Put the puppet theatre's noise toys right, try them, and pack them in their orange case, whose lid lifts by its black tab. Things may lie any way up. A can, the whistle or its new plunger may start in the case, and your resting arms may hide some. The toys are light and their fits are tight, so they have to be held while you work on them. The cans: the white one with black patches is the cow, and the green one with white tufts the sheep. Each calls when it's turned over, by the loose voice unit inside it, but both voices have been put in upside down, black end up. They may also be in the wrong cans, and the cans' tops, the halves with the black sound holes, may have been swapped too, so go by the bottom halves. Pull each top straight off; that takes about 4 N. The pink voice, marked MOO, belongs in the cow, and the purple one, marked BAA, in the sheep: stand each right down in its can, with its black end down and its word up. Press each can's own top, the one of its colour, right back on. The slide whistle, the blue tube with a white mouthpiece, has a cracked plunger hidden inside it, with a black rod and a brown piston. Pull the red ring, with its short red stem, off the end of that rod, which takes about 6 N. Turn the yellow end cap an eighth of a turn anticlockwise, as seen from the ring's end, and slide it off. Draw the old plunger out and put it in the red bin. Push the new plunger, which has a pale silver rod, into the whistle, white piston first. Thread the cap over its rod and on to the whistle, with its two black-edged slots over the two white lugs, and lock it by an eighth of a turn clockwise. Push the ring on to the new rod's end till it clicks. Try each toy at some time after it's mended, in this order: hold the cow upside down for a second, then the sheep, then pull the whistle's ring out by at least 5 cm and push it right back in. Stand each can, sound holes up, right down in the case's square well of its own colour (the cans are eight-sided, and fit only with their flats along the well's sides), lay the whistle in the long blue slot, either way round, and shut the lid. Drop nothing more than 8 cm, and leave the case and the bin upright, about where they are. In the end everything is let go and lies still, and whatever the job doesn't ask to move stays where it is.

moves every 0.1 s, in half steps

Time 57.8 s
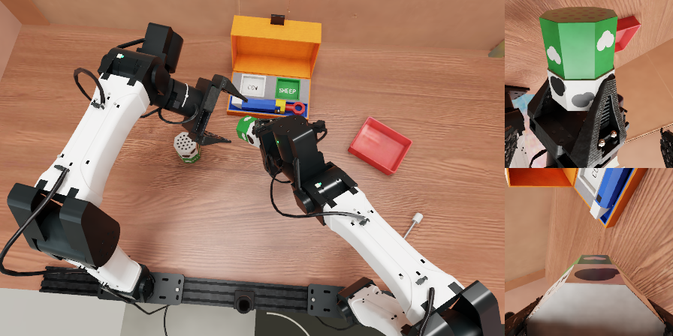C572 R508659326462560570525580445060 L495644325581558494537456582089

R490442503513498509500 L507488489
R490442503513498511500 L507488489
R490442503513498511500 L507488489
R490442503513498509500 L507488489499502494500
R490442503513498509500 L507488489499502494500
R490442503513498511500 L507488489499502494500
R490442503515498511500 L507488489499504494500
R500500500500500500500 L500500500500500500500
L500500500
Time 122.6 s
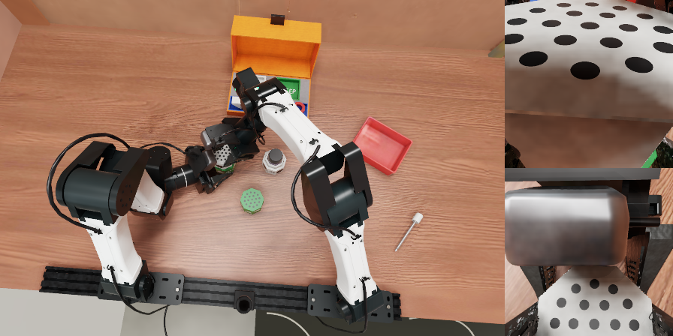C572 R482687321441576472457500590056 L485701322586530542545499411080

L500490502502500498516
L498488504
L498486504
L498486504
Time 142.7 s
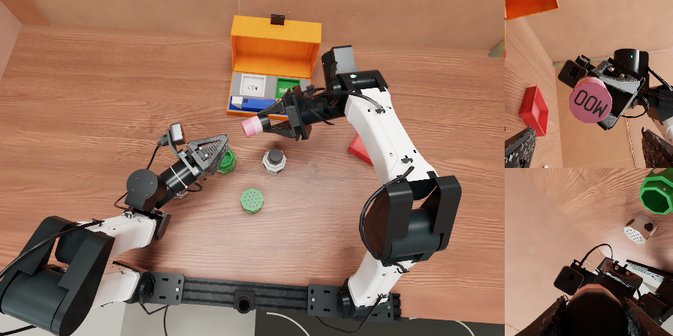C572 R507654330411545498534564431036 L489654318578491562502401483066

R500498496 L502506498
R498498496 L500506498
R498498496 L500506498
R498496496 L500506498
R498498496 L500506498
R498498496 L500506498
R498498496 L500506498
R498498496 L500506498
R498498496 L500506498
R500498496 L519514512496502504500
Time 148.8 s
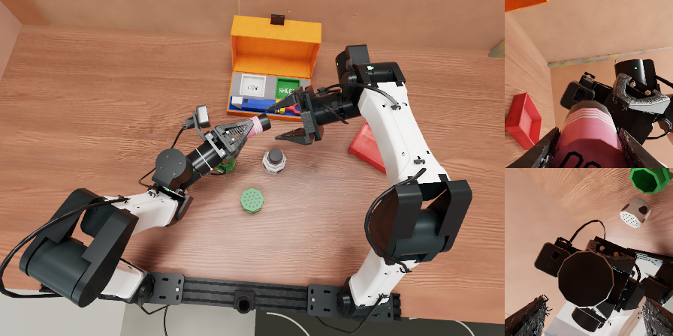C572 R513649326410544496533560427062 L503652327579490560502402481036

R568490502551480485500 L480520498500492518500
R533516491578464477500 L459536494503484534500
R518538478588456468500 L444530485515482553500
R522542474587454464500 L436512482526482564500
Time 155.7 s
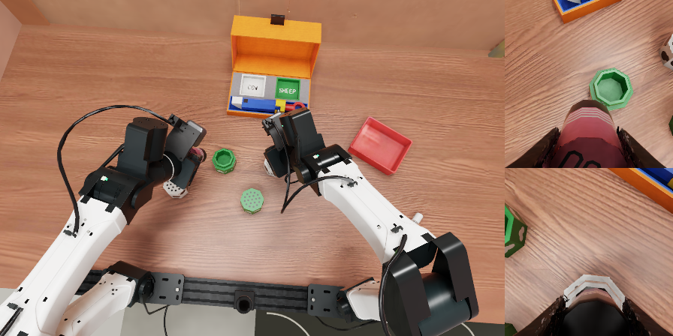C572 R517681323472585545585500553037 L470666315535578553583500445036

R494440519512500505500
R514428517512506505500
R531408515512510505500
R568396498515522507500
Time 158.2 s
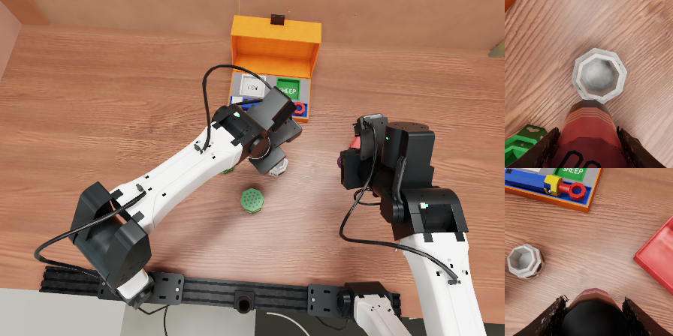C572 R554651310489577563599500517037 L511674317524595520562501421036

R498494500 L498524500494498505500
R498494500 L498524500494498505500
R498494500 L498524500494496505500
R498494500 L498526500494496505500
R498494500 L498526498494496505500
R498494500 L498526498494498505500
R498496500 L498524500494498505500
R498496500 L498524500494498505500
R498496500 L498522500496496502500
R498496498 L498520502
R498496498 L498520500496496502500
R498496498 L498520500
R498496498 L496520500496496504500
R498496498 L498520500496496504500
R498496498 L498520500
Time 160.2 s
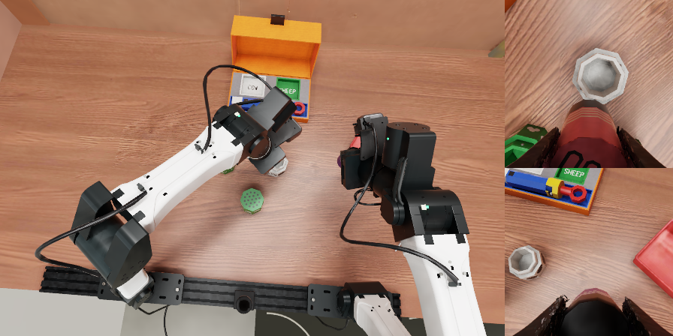C572 R554650310489577563598500518037 L511674318523595520562501422036

L498516500
L500510500
L500506500
L500504500
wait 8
L515506507502502498500
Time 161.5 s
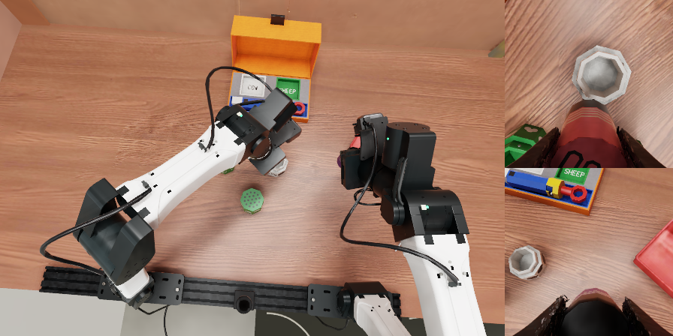C572 R554650310489577563598500518037 L511676318522596519563501422036

L527510514504502496500
L538514517
L540512517501500494500
L540506519503500494500
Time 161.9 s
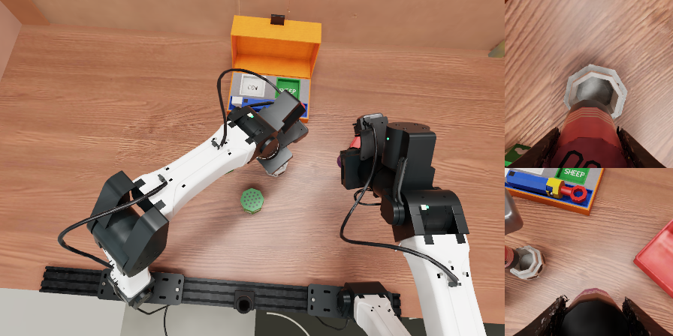C572 R554650310489577563598500518037 L516680320523595519562501422036

L538506517501498494500
L527500512
L515494509
L504492504500500498500
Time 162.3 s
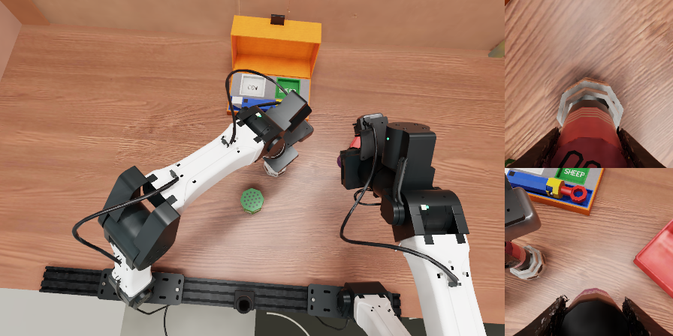C572 R554650310489577563598500518037 L519682321523595519563500422036

L502492500
L500492500
L500494498
L500494498
L500494498
L500494498
L500494498
L500494498
L500494500
L500494500
L500494500
L500494500
L500494500
L500494500
L498498496498500502500
L495502494
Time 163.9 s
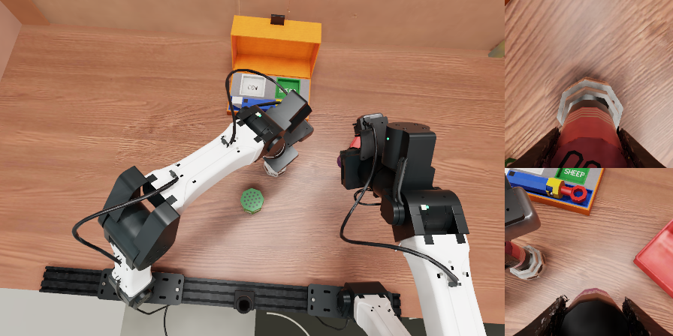C572 R554650310489577563598500518037 L519682321523596519563500422036

L498500496
hold
L502498500
L504496502502500498500
L504496502
L504498502
L504498502
L504498502
L504498502
L504498502
L504498502
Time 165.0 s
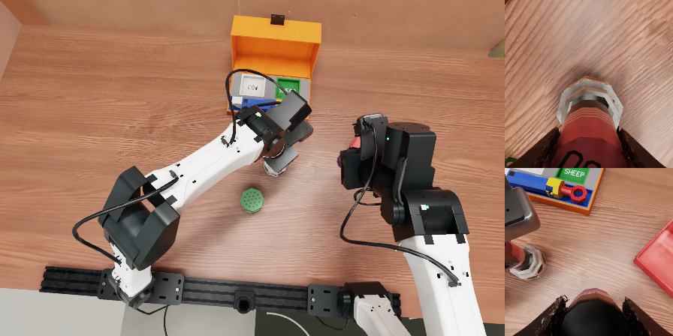C572 R554650310489577563598500518037 L519682321523596519563500422036

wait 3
L502506500498500502500
L500516500
L500522500496500504500
L498530498495500507500
L498530498495500507500
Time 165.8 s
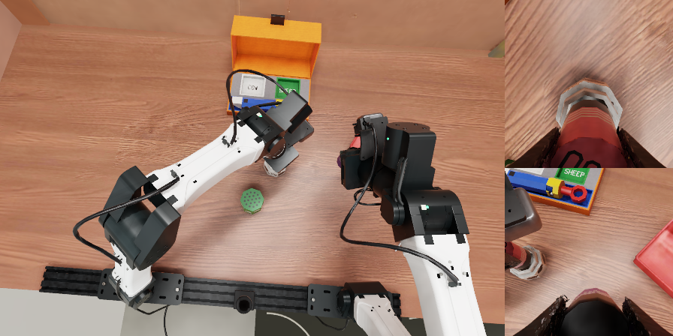C572 R554650310489577563598500518037 L519682321523596519563500422036

L498526498494500505500
L498520498
L498520498
L498520498
L498518498
L498520498
L498518498
L498518498
L498518498
L498518500
L498518498
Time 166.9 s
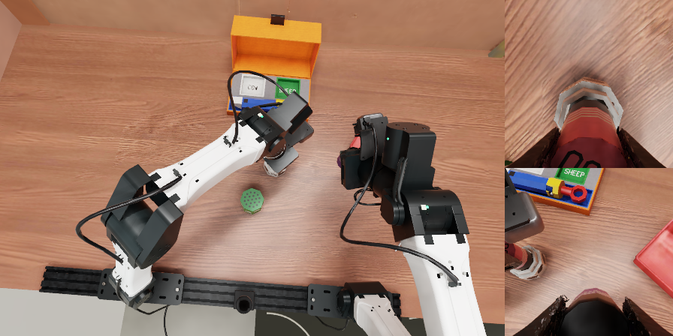C572 R554650310489577563598500518037 L519683321522596518563500422036

L498518498
L498514500
L498514498
L498514498
L498514500
L498514500
L498514500
L498514500
L498514498
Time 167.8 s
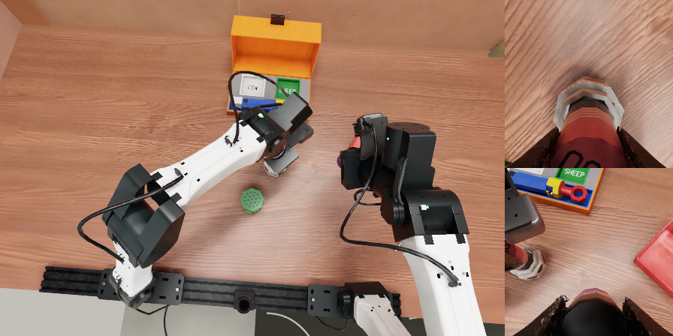C572 R554650310489577563598500518037 L519684321522596518563500422036

L498512500
L498506500
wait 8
L502512500
L504524502498500502500
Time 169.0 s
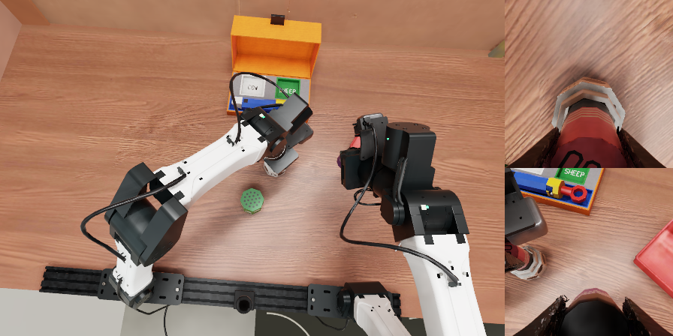C572 R554650310489577563598500518037 L520686321521596517563500422036

L504534502496500504500
L502540500495500507500
L500524502
L502506504
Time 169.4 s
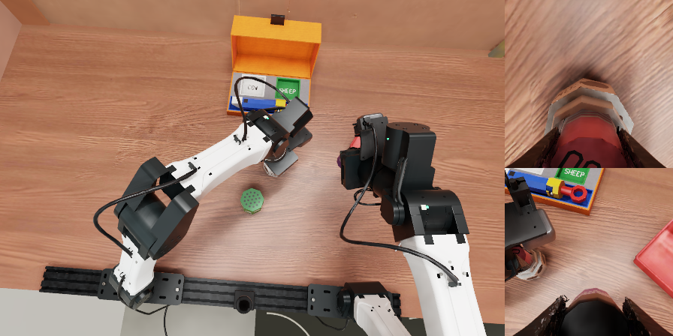C572 R554650310489577563598500518037 L519691321518597514563500422036

L500500502502500500526
L500500500500500500526
L496456496504500498514
L491410493506500495500
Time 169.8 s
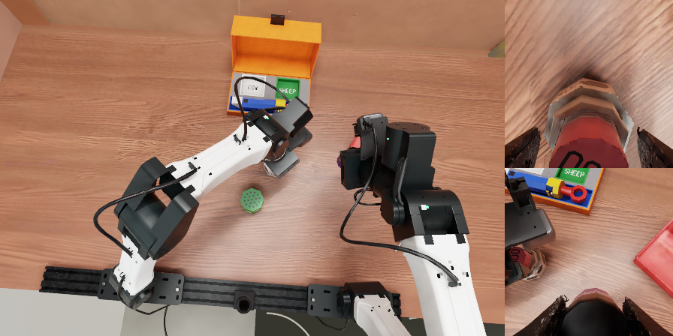C572 R554650310489577563598500518037 L519691320517598513563499422061

L465390491505498492500
L447374497509494485500
R478502506491500517500 L424374503516488476500
R459506510481500534500 L396392507522484474500
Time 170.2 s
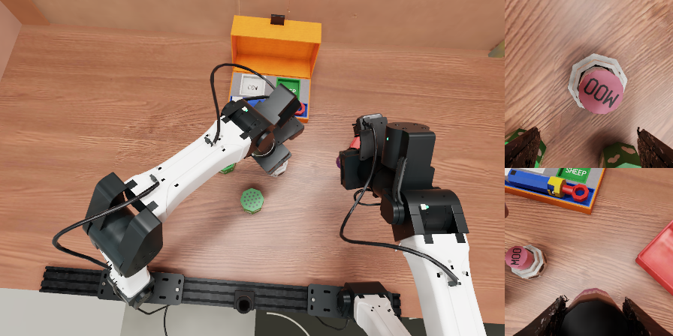C572 R553652310486578561598503518037 L511675319524596518566498425061

R429512512467502555500 L382412500524482474500
R407500516464506571500 L379420491524482476500
R395494513459510580500 L378424481524482478500
R390492510453512582500 L378428479526482480500
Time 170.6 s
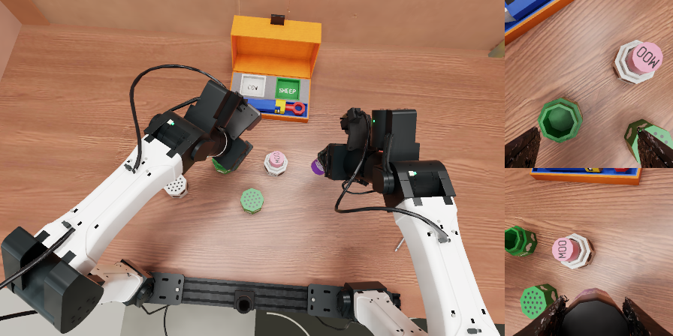C572 R543656310467582546594531512037 L494664319532589532574497433061

R392490508445514581500 L379434475528482481500
R394486503439514580500 L381438470528482481500
R396482503434516576500 L403452470525486486500
R398478503432516572500 L425466474521490490500
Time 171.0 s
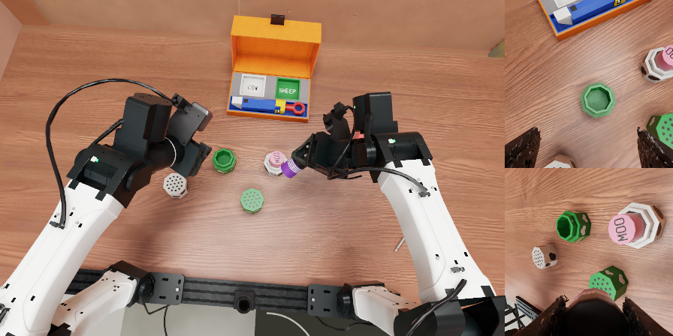C572 R528660311440576523576564489037 L474653316536579549582498443061

R404476503428516569500 L460486481512498495500
R408474500424516567500 L481498488
R412472504423514563500 L497502494502502502500
R414468508425512561500 L500506498500500504500
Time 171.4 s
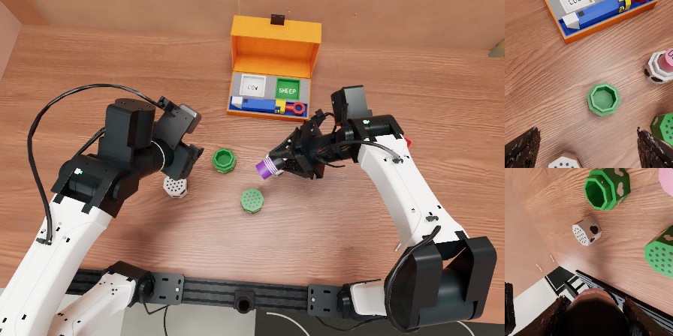C572 R513661310418558500551572452037 L470650315537576553583499444061

R431466510436510552500 L500506498
R445466509446508543500 L496504500
R465466509464504529500 L496502498
R477468512482502520500 L496500498
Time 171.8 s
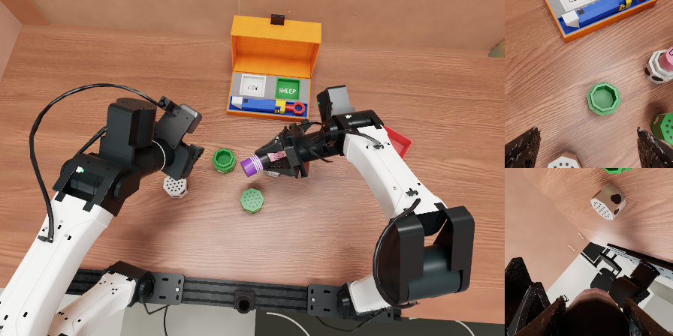C572 R506660310410542491537564433037 L470651315537577553583498444061

R490472505495500512500 L496500498
R496478496501500508500 L496500498
R496480498503500506500 L494500499
R496480498503500506500 L494500499
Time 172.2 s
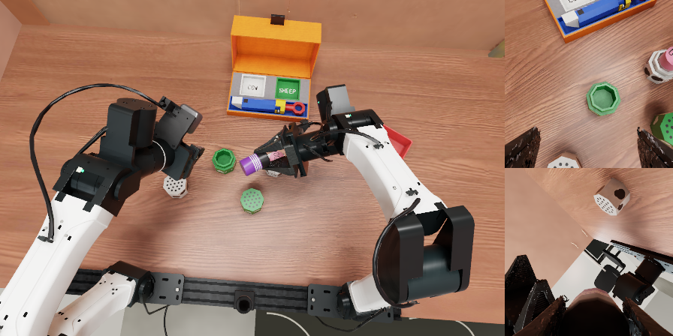C572 R506659310409541491535564431037 L470651315537577553583498444061

R496482498503500506500 L496500498
R496484498501500506500 L496500498
R498484496501498506500 L496500498
R498484496501498506500 L496500498
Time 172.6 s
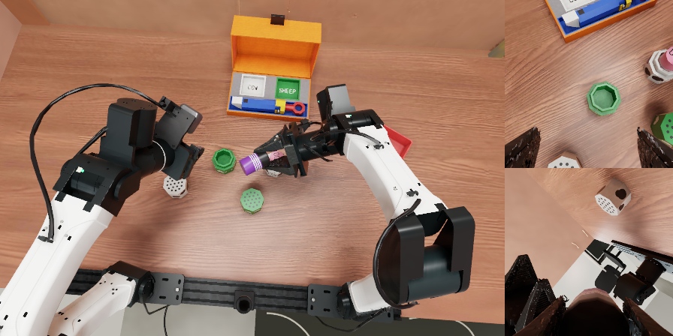C572 R506659310409541491535563431037 L470651315537577553583499444061

R496484498503498506500 L496500498
R496484498505498506500 L496500498
R496484498503498506500
R496484498503498506500
